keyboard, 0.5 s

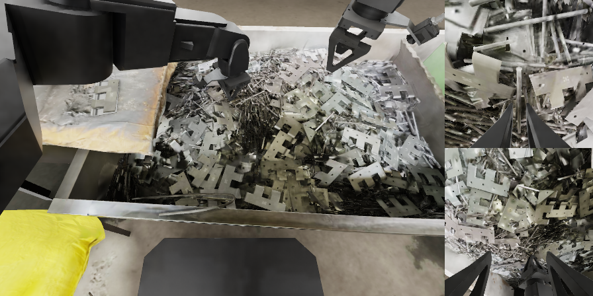R 236 257 369, -7 100 5, -52 1 -85, 66. L 21 435 441, 0 100 0, -46 0 89, 15. Base. Camera 503, 0 86 51, 100 0 0

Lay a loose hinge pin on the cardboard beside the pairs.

L> a1 f1 w1 x15
